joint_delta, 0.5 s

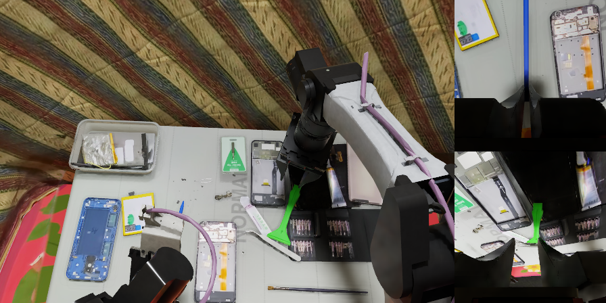R joints 16 121 100 -68 -2 37, 362 -98 76, 2 4 -100, -35 -93 -4, 33. L joints -43 48 18 -23 -22 -27, 183 126 40, 67 -10 -74, -14 -99 0, 6. Camera 38 22 784, 46 1 -89, 4 -100 1

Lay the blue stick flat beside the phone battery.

R494524476521515469501 L503512457534484482494
